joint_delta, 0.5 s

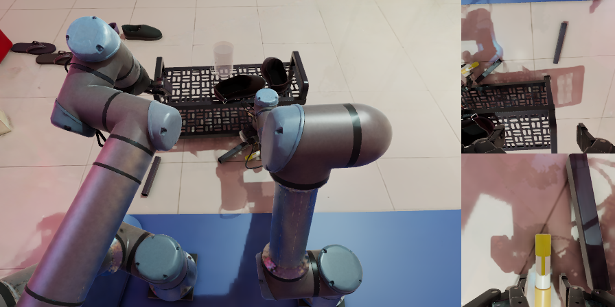R joints 96 -69 118 -139 -90 66, 493 -44 20, 0 -1 -100, 86 51 -1, 43. L joints 72 -126 112 -103 -81 -16, 376 291 435, 48 0 -88, -2 100 -1, 87. Camera -177 37 985, 56 3 -83, 5 -100 0

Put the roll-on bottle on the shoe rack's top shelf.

R500503501497500500460 L500500500500500500501
